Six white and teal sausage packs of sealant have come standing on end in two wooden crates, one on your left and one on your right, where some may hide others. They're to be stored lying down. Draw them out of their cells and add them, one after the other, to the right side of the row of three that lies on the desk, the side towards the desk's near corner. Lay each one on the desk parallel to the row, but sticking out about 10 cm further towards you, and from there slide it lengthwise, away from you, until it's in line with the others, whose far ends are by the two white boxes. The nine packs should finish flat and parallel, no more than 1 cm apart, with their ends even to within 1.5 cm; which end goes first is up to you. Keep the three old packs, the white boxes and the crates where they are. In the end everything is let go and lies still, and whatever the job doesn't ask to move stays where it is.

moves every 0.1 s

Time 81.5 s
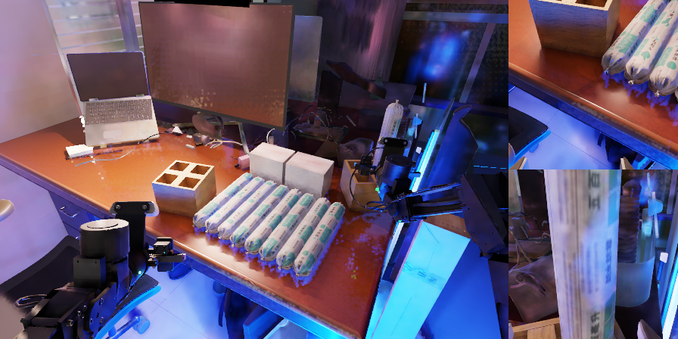C532 R597608445528501596596501472072 L448609358501545589600499499052

R504507499496501499500
R504506499497501499500
R503505499
R502502499
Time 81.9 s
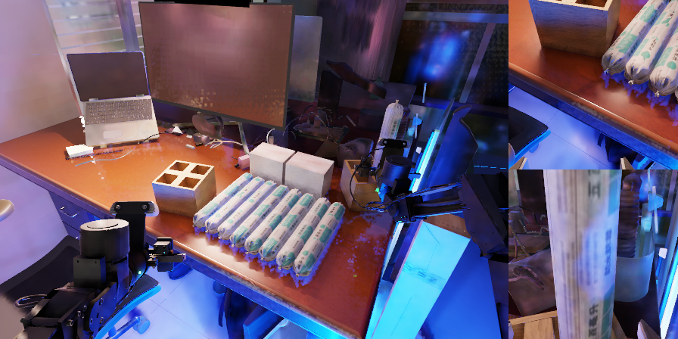C532 R597609445528503596596499472072 L448609358501545589600499499052

hold
hold
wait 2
R502499508
R505499516
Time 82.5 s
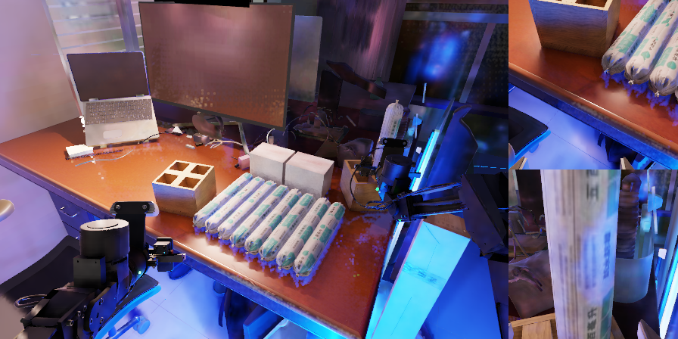C532 R598609446529502596596499471072 L448609358501545589600499499052

R507501521
R507506521
R506505521
R505504521
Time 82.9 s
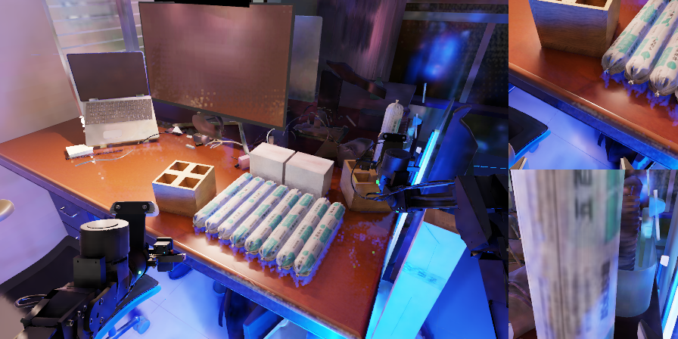C532 R601609454529502596596499471072 L448609358501545589600499499052

R503503513
R501504505
R499502502
R499502502
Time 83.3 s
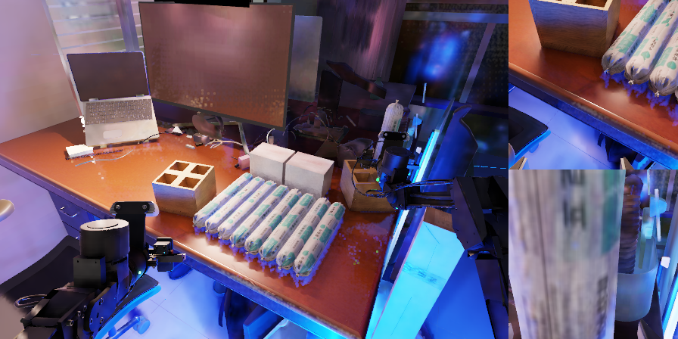C532 R602609456529503596596499471072 L448609358501545589600499499052

R499502501
R499503501
hold
hold
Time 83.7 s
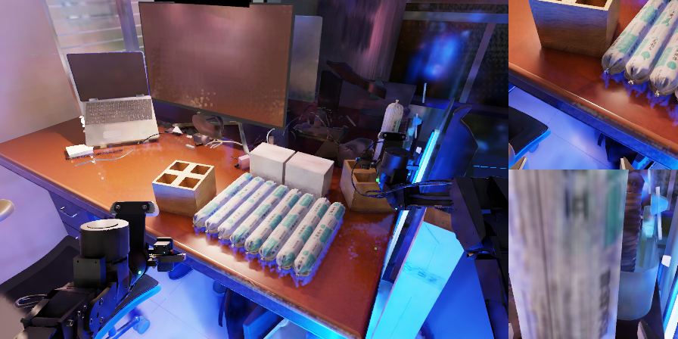C532 R602610456529503596596499471072 L448609358501545589600499499052

hold
hold
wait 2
R500499500500500500460
R500499501500500500460
